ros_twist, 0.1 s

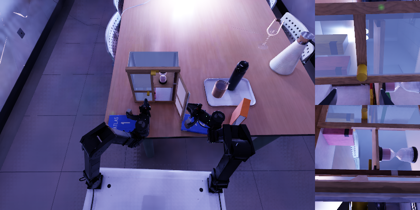R 386 -166 140, 62 79 0, 0 0 100, 15. L 398 58 138, 100 1 0, 0 -6 100, 44. Camera -100 -38 962, 51 3 -86, 3 -100 -2

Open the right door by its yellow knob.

right_twist: {linear: {x: 0.006, y: 0.000, z: -0.006}, angular: {x: 0.00, y: 0.00, z: 0.00}}
right_gripper: {position: 0.010}
left_twist: {linear: {x: 0.014, y: -0.026, z: 0.000}, angular: {x: -0.18, y: 0.01, z: 0.00}}
left_gripper: {position: 0.044}
